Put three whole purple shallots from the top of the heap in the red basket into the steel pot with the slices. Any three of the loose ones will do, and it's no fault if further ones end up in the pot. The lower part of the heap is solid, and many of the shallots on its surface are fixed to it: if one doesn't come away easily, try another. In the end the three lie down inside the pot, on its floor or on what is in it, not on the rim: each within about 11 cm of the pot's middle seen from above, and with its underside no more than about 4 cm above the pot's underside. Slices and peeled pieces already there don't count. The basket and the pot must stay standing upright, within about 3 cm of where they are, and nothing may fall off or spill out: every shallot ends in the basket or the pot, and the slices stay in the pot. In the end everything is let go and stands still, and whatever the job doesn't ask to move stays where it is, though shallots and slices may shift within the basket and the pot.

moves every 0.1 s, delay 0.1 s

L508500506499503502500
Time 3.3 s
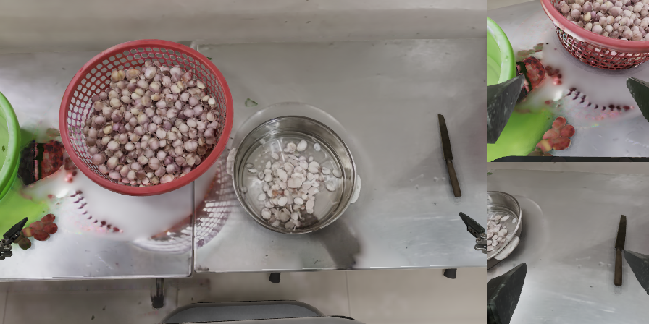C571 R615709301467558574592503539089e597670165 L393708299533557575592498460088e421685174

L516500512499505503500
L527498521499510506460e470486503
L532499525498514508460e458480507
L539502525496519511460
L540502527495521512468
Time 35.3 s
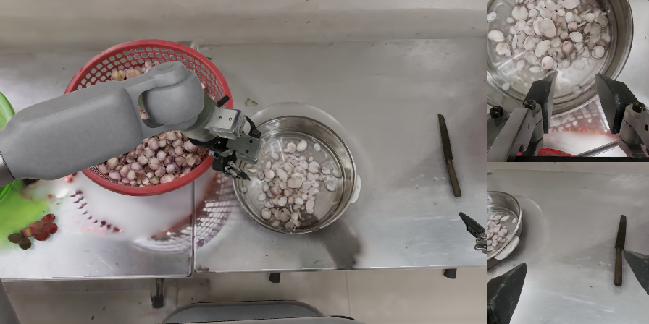C571 R615709301467558574592503539089e597670165 L508723321543590488466503406036e398638289

hold
hold
hold
hold
hold
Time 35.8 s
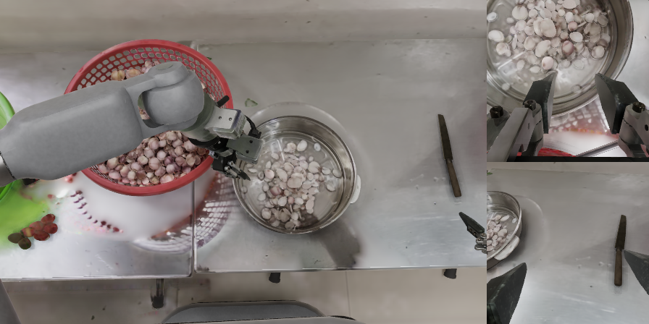C571 R615709301467558574592503539089e597670165 L508723321543590488466503406036e398638289

done
